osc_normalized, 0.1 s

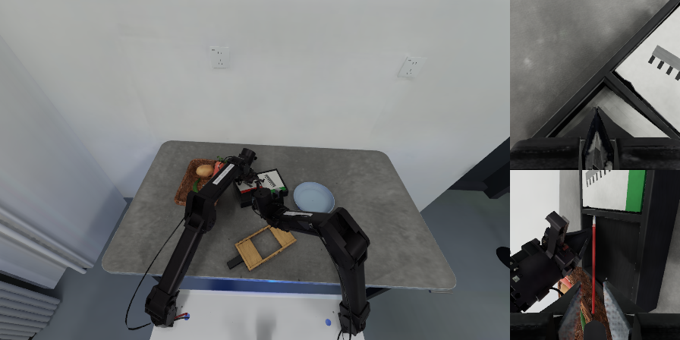R 450 29 98, 82 31 -47, -45 -16 -88, 21. L 572 49 45, 44 -21 -88, -42 -91 0, 0. Camera -97 34 851, 67 -1 -74, 2 -100 3

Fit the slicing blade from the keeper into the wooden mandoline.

[0.035, 0.010, -0.018, 0.002, 0.008, -0.012, 0.51, 0.000, 0.000, 0.000, 0.000, 0.000, 0.000, 1.00]
